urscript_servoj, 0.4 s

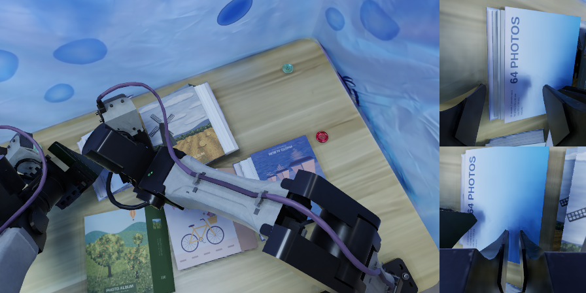R joints 41 122 86 -13 16 31, 418 98 58, 66 22 -72, 14 -98 -16, 12. L joints 7 109 58 1 29 -21, 429 189 41, 62 -42 -67, 8 -81 58, 71. Camera 149 -2 762, 30 -11 -95, -38 -93 -1
servoj([0.7206, 2.1251, 1.5010, -0.2189, 0.2766, 0.5356]) # right
rq_move(218) # right
servoj([0.1259, 1.8991, 1.0104, 0.0186, 0.5108, -0.3619]) # left
rq_move(46) # left

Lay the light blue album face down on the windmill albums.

servoj([0.6797, 2.0936, 1.3883, -0.1996, 0.2705, 0.5159]) # right
rq_move(219) # right
rq_move(43) # left
